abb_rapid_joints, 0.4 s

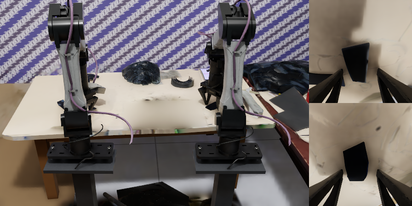R joints -1 107 61 -45 0 48, 305 -232 13, -2 1 -100, -75 -66 1, 61. L joints 10 99 52 -43 -1 52, 266 275 15, -1 1 -100, -67 -74 0, 61. Camera -800 3 677, 86 0 -51, 0 -100 0
T_ROB_R: MoveAbsJ [-0.8,106.9,60.9,-45.1,-0.5,48.0], vmax, fine, tool0;
T_ROB_R: g_MoveTo 60.5;
T_ROB_L: MoveAbsJ [9.6,99.4,51.7,-42.8,-0.6,51.6], vmax, fine, tool0;
T_ROB_L: g_MoveTo 61.4;

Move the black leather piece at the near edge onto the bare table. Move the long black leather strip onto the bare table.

T_ROB_R: MoveAbsJ [-0.9,109.4,62.8,-44.6,-0.5,47.9], vmax, fine, tool0;
T_ROB_R: g_MoveTo 61.0;
T_ROB_L: MoveAbsJ [9.4,102.5,53.5,-42.1,-0.2,51.5], vmax, fine, tool0;
T_ROB_L: g_MoveTo 60.8;
